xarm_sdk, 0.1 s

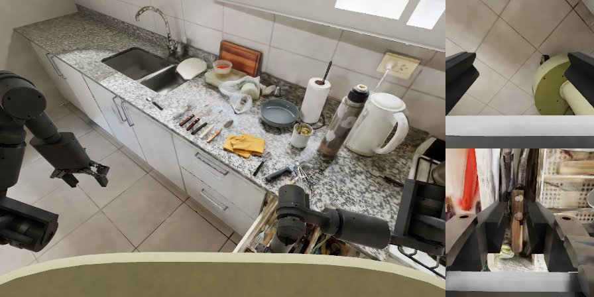R 292 -147 -99, 0 -1 -100, 78 -62 1, 20. L 466 411 124, -2 -1 -100, 2 -100 1, 78. Base. Camera 117 -1 688, 66 1 -75, 1 -100 0
right.set_servo_cartesian([292.1, -147.1, -98.9, 179.6, 0.5, 51.3])
right.set_gripper_position(219)
left.set_servo_cartesian([465.6, 410.7, 123.7, 179.5, 1.3, 1.4])
left.set_gripper_position(850)
base.move(0.0, 0.0, 0.0)

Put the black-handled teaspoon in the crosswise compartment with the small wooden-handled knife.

right.set_servo_cartesian([292.6, -147.3, -87.7, 179.3, 0.3, 51.2])
right.set_gripper_position(285)
left.set_servo_cartesian([465.7, 410.6, 123.7, 179.5, 1.4, 1.4])
